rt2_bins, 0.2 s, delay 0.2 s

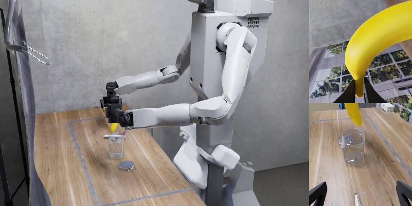R 575 -269 197, 23 91 -35, 97 -24 0, 88. L 656 -7 304, 26 -96 -4, 20 9 -98, 10. Camera 1013 1698 968, -32 -88 -34, -94 34 0

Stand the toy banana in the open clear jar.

0 128 128 128 128 128 128 0 128 128 107 128 128 128 255
